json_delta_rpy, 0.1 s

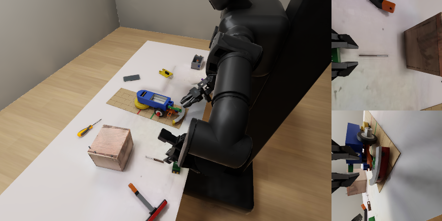R 183 -25 94, 64 56 -52, -64 77 3, 30. L 172 350 74, 49 1 -87, 0 -100 -1, 30. Camera 57 743 851, 21 -65 -73, -95 -31 0

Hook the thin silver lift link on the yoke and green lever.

{"right": {"grip": 0.27}, "left": {"position": {"x": 7.6, "y": 0.1, "z": -13.1}}}
